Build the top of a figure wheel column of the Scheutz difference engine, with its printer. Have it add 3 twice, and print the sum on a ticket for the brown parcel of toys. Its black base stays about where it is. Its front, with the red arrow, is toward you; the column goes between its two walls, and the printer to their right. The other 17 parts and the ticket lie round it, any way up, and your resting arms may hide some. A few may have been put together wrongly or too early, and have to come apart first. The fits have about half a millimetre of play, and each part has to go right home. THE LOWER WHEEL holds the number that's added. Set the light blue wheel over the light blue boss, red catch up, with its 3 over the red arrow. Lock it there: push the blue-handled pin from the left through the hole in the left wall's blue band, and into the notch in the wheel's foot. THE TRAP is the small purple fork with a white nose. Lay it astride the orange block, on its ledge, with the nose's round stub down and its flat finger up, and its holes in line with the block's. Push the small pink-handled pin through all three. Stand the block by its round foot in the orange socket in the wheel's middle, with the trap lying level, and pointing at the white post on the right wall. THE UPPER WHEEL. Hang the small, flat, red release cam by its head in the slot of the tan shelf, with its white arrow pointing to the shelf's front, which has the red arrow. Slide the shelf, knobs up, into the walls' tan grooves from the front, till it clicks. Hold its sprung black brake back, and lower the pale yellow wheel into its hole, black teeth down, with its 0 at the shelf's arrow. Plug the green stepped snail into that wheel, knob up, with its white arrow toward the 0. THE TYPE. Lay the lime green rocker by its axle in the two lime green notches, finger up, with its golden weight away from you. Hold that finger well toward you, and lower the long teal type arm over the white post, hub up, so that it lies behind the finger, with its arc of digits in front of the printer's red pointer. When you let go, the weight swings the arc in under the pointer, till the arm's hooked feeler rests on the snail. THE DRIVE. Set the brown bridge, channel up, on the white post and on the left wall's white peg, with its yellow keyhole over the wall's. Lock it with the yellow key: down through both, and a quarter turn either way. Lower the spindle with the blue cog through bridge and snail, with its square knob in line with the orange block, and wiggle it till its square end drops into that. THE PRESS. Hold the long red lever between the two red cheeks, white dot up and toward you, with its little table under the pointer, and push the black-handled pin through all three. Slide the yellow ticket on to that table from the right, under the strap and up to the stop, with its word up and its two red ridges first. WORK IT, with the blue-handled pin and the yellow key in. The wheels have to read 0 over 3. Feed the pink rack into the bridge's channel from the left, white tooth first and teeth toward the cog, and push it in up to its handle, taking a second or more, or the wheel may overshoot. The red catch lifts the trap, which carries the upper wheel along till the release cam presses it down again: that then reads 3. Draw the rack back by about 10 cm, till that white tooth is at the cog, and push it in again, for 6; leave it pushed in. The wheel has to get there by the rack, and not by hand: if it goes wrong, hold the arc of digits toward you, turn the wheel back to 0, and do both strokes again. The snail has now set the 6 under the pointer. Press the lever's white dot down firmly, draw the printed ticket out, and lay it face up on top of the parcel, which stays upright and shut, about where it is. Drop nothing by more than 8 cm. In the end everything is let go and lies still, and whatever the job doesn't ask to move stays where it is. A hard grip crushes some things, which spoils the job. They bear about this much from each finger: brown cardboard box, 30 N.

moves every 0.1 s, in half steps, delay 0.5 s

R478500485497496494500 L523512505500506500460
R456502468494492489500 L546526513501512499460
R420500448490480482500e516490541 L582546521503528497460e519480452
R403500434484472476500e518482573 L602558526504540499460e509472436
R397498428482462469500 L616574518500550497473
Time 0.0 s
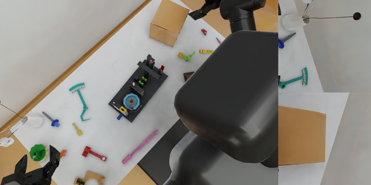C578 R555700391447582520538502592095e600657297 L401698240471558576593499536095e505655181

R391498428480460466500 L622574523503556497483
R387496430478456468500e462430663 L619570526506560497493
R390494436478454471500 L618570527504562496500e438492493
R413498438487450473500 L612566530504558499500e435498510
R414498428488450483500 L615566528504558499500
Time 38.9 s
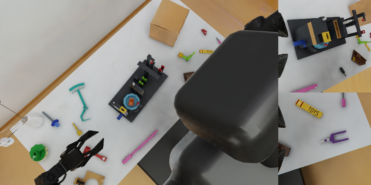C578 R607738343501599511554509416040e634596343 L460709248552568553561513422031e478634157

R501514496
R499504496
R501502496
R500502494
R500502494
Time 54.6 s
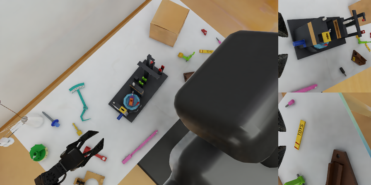C578 R605742355477582553407497464026e638612334 L460709248552568553561513422031e478634157

R497506511e505506489
R510502496
R508502494
hold
hold
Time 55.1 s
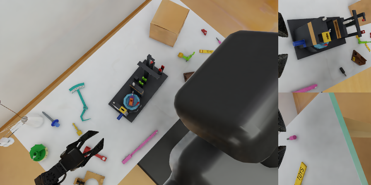C578 R617749370475578558408500461026e638617330 L460709248552568553561513422031e478634157

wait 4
R500502503500498500495
R500506506500496500495
R497508506
R494508506501496501500
R493506507
R496506507500496500500
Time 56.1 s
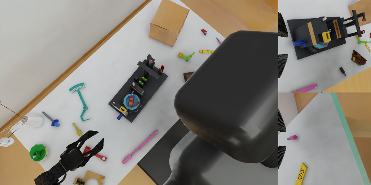C578 R619750369476578558408500461025e638618329 L460709248552568553561513422031e478634157

R494506506
R494506506500496503500
R493508504
R497508506500496500500
R494508506
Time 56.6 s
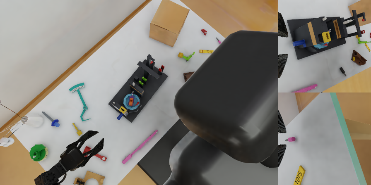C578 R619752370474578557409501458021e637620328 L460709248552568553561513422031e478634157

R493506507501496501500
R493508504501496501500
R494506506
R492506506499496501500
R492506506
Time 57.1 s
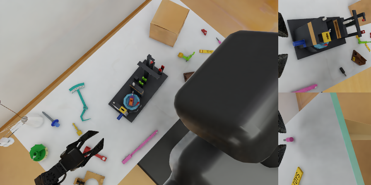C578 R619753372472578556411501455021e637621328 L460709248552568553561513422031e478634157

R493506507
R492508506
R492508506
R493506507
R492506506
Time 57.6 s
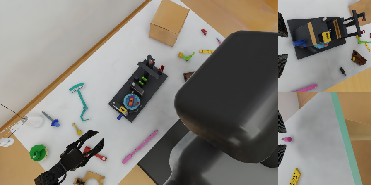C578 R619755373471578555412500452021e636623327 L460709248552568553561513422031e478634157

R492506506
R492506506
R493506507
R492506506
R492506506
